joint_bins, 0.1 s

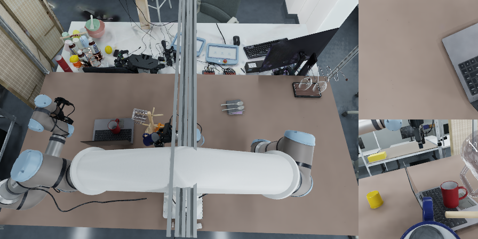R joints 20 -42 78 -16 104 20, 334 202 224, 6 90 -43, 97 -16 -20, 71. L joints -87 -81 -107 -90 -132 12, 437 788 237, 4 6 -100, -33 -94 -7, 88. Camera -171 -4 1634, 41 2 -91, 2 -100 -1

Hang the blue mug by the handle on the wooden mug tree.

130 129 124 131 130 129 89 128 128 128 128 128 128 255
